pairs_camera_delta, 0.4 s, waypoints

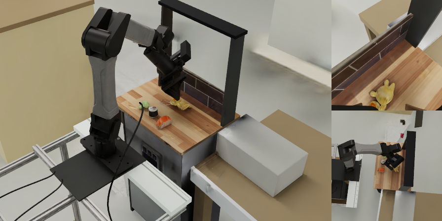R 38 -69 1474, 65 60 46, -3 63 -78, 74. Camera 927, 0 -79 -61

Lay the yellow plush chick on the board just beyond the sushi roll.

position x=-84 y=+14 z=-82 rotation rx=-3.5 ry=-19.8 rz=+1.3 grip=-1
